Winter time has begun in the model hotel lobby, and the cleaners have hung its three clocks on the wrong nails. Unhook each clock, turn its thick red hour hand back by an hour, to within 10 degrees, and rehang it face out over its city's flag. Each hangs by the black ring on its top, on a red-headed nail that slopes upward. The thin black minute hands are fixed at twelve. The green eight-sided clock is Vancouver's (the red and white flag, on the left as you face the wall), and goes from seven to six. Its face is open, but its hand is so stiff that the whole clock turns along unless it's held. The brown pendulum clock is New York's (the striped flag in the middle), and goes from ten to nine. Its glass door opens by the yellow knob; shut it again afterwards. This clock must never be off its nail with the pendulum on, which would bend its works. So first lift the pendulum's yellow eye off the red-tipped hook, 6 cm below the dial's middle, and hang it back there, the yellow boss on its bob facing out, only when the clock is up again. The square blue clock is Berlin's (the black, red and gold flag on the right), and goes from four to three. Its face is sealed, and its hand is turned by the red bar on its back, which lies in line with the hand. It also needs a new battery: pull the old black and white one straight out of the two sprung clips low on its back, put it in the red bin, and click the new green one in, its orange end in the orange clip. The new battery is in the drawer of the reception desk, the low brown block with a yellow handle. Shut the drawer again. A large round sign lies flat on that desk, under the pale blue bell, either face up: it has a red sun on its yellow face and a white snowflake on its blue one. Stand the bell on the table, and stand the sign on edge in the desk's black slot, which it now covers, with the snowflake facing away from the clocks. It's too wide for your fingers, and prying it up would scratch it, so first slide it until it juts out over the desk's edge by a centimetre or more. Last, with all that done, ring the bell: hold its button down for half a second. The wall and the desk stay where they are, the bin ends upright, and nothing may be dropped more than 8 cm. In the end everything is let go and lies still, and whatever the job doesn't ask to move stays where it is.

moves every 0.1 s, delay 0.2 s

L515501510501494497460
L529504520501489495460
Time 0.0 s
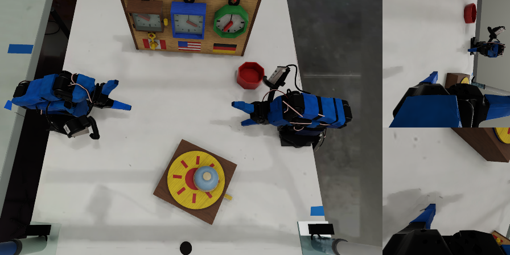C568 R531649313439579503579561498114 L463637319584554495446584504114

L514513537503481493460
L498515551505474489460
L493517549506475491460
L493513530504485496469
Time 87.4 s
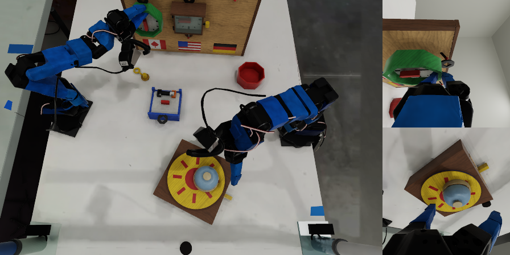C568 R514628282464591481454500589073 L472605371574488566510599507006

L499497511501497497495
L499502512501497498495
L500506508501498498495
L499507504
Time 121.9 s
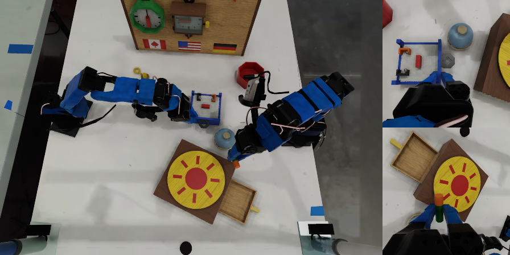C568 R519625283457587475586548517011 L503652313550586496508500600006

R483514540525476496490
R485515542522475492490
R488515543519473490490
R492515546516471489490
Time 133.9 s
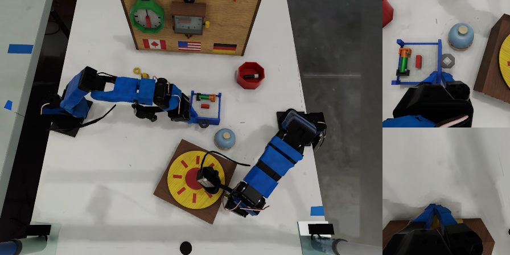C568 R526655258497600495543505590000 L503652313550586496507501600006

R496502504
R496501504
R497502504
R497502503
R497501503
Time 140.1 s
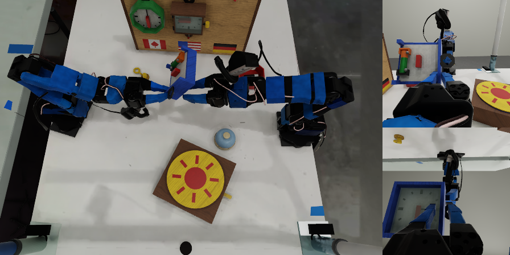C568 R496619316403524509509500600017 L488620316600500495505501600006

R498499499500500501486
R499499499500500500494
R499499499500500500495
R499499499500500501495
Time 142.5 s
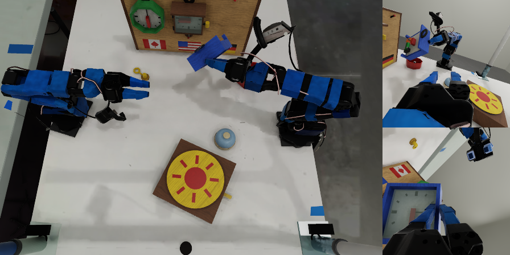C568 R508611336409512539536570561006 L475618319600510499497539592024

R524488532474519522495 L489514507469489512500
R525487533476519524495 L488512507468488510500
R525486534478519525495 L489510507469487509500
R516489533488515517495 L489510507470486509500
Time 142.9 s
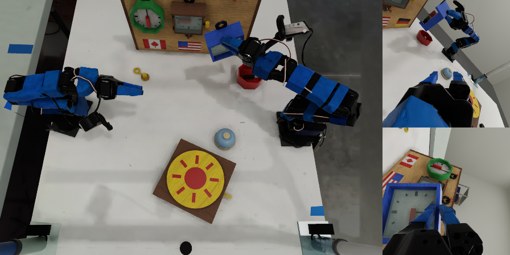C568 R518607349421508561522596516006 L470623322597526503478575562028

R508493531496512508495 L489511507471485509500
R504495517499506503495 L489510507471484509500
R502495505 L489510507471482509500
R500497501 L493505504484490505500
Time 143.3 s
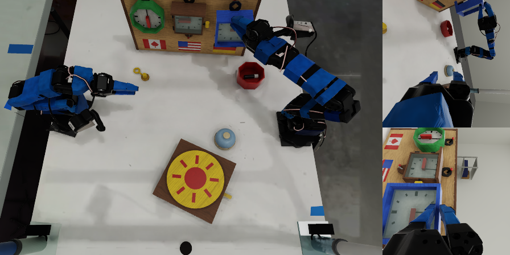C568 R524604362434505575505600498006 L466628325591541507458589516028

R500497501 L498502502497497501500
R500497501 L500502501
R501497501 L500503500
L499503500
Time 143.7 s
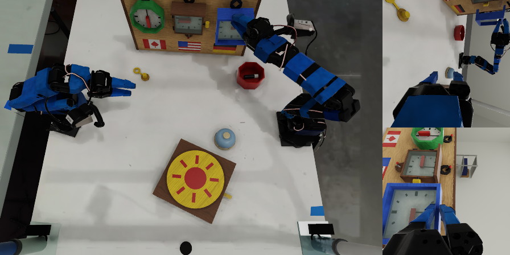C568 R524603363434504575504600498006 L463629326588547509454588494028

L499502501
hold
hold
hold
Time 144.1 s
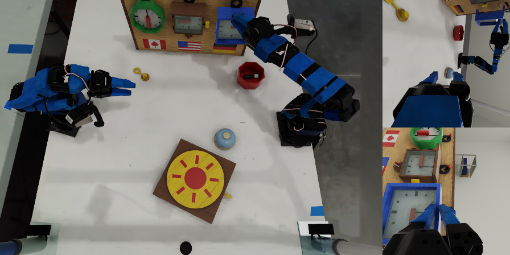C568 R524603363434504575504600498006 L463629326588546509454589494028

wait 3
R497500499500499502495
R494501499500498504495
R495502499
R497502499
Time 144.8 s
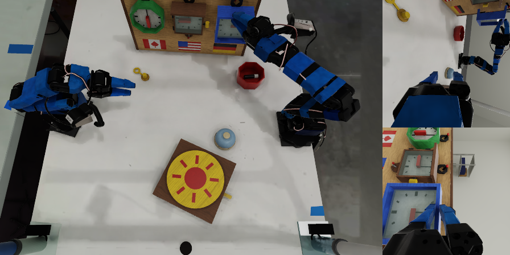C568 R524602363434501575501600499006 L463629326588546510454589494028

R499503503499501499495
R501503507499502499495
R501501508
R501500508500502500495
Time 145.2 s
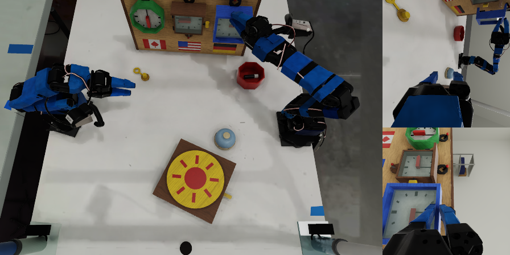C568 R523603364435502576500600498006 L463629326588546510454589493028

R499503508500502500495
R500505509
R500510506
R500511502
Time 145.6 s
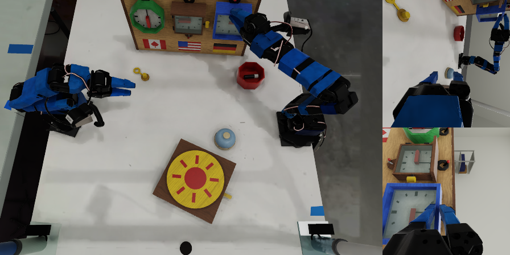C568 R523604368437502578500600498006 L463629326588547510454589493028

R500509500
R500508500
R500505500
R500504500
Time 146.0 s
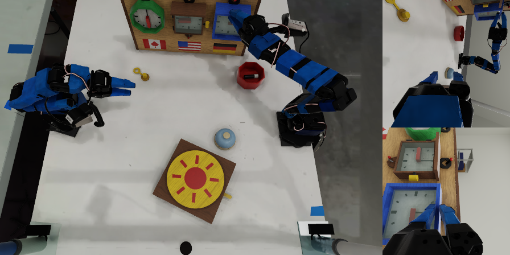C568 R523606369438500578499600499006 L463629326588547510454589493028

R500504500
R500504500
R500504500
hold
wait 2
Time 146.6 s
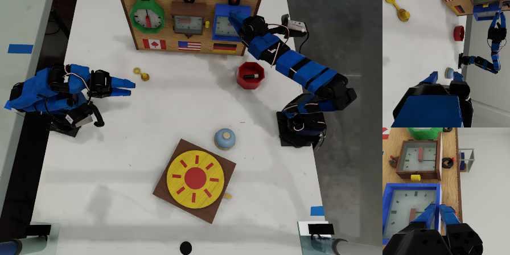C568 R523606369438501578499600499006 L463629326588547510454589493028

R500501500500500500514 L501506509488489500500
R500501500500500500509 L501513517476477499500
R498507498499499499511 L501514520473474497500
R496514496498498498500 L501513521473473496500
R500510484498496499500 L501512521474473495500
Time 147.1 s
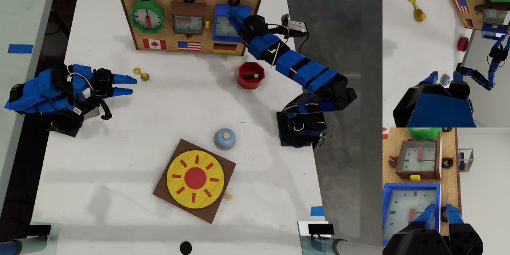C568 R523606369438500578499600499015 L463632331586549517460584463028

R505505473499495499500 L501512521474474494500
R504507459497490492500 L501511521474473492500
R502514451495485485500 L501510521475473491500
R499516448497481478492 L501511521475473490500
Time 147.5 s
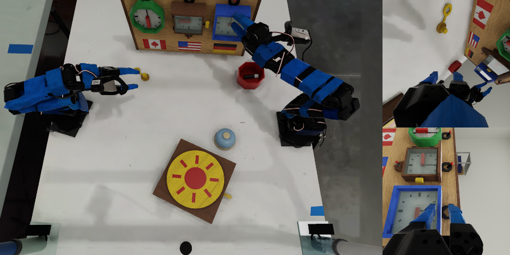C568 R525607361434500575499600499018 L464637340580551531491562422028

R497519447497476473492 L501511522475473489500
R497516449500473473491 L501512522476473489500
R497513451502471475500 L502511522476473487500
R498513454503471477492 L502517517483480490500
